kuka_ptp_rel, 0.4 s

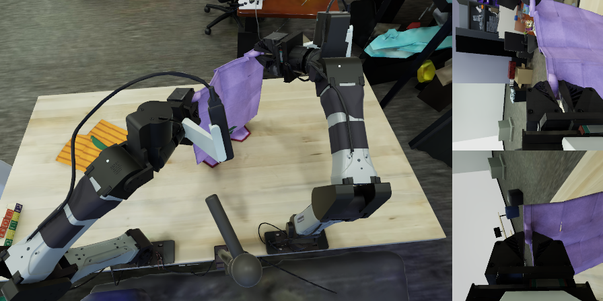R joints -3 88 106 -46 -36 74, 435 -147 398, 74 56 -38, -32 -21 -92, 11. L joints -49 63 75 -29 -25 69, 297 28 390, 89 -38 -26, -32 -12 -94, 12. Camera -112 -20 851, 48 -3 -87, -8 -100 -1

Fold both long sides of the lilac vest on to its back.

R: PTP_REL {A1 -1.67, A2 -1.70, A3 -3.17, A4 0.85, A5 -1.90, A6 -0.88}
R: GRIP(0.0)
L: PTP_REL {A1 -2.58, A2 -0.97, A3 -2.38, A4 1.61, A5 -1.43, A6 -0.49}
L: GRIP(0.0)
